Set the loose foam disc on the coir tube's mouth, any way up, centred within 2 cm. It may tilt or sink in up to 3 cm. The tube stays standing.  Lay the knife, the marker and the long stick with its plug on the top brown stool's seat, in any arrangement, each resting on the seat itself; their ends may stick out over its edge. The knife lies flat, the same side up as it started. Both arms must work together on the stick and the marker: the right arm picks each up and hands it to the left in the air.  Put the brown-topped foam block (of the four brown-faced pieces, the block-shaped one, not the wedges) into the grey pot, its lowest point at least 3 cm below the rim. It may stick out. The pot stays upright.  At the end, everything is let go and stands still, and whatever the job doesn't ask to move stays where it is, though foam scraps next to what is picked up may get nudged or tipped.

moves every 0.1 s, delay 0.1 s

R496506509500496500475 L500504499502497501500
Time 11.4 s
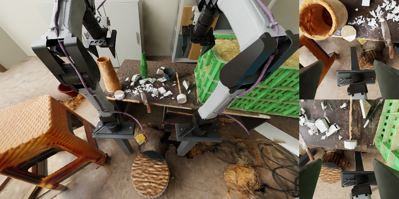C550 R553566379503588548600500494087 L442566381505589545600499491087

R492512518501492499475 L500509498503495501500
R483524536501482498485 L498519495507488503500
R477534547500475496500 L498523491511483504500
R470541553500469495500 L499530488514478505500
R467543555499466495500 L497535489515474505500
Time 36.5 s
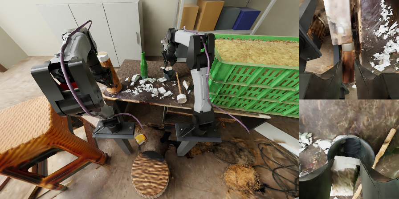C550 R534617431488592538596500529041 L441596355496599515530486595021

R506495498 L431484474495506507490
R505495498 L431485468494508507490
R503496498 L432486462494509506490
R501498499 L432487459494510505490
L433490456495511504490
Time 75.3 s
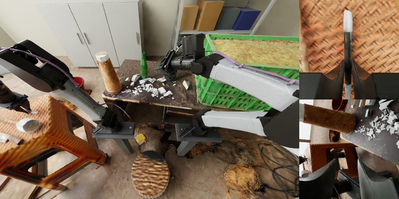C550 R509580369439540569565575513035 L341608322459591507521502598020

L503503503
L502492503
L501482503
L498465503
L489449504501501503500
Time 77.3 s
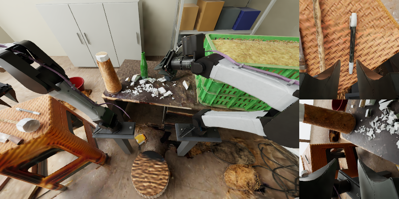C550 R509580369439540569565575513035 L339591322460591507521502598027

hold
hold
hold
hold
hold
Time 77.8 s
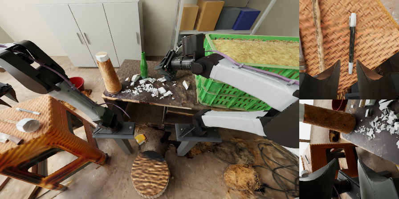C550 R509580369439540569565575513035 L339591322460591507521501598027

hold
hold
hold
hold
hold
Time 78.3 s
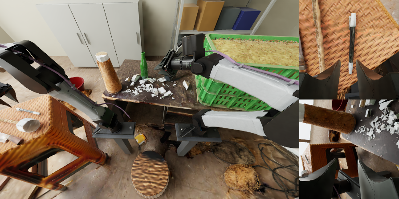C550 R509580369439540569565575513035 L339591322460591507521501598027

done
